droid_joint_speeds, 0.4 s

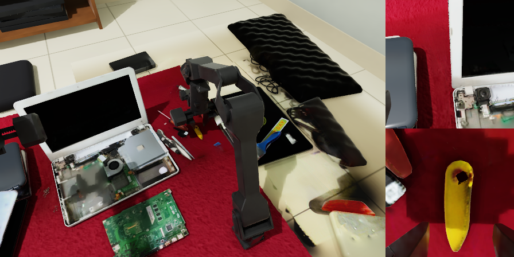R joints -7 118 88 -62 0 -2, 378 -275 44, -1 0 -100, -8 -100 0, 36. L joints -1 71 74 -44 0 1, 354 219 284, 76 -2 -65, -4 -100 -1, 86. Camera -127 -5 707, 58 -28 -77, -44 -90 0

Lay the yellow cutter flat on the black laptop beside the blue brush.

[0.00, 0.06, -0.13, 0.19, 0.00, 0.00, 0.58, 0.00, 0.00, 0.00, 0.00, 0.00, 0.00, 0.00]
